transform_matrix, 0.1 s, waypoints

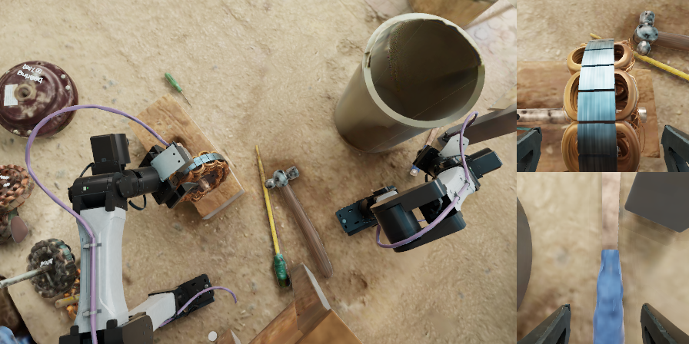R 67 -536 53, 36 -35 -86, -81 -58 -11, 46. L 286 124 230, 2 -61 -79, -97 -19 12, 81. Camera 109 8 953, 14 -7 -99, -42 -91 0
right matrix: 0.465 -0.807 0.364 0.067 -0.735 -0.581 -0.349 -0.536 0.493 -0.106 -0.864 0.053; gripper: 0.046
left matrix: 0.226 -0.974 0.019 0.286 -0.766 -0.190 -0.614 0.124 0.602 0.124 -0.789 0.230; gripper: 0.081

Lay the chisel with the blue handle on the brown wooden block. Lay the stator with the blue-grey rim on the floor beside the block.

right matrix: 0.455 -0.826 0.333 0.067 -0.765 -0.554 -0.329 -0.540 0.456 -0.105 -0.884 0.020; gripper: 0.043
left matrix: 0.285 -0.958 -0.038 0.285 -0.788 -0.212 -0.578 0.110 0.546 0.194 -0.815 0.201; gripper: 0.068
